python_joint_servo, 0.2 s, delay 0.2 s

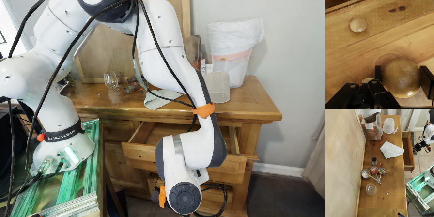R joints -19 52 -21 -122 74 110 -146, 372 -130 -187, 22 77 -60, -73 54 42, 47. Camera 218 -586 349, 24 86 -46, 94 -32 -11
arm.servo_j([-0.333, 0.904, -0.368, -2.137, 1.295, 1.924, -2.544])
arm.gripper.move(0.047)

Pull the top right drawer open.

arm.servo_j([-0.364, 0.921, -0.390, -2.115, 1.251, 1.882, -2.553])
arm.gripper.move(0.070)
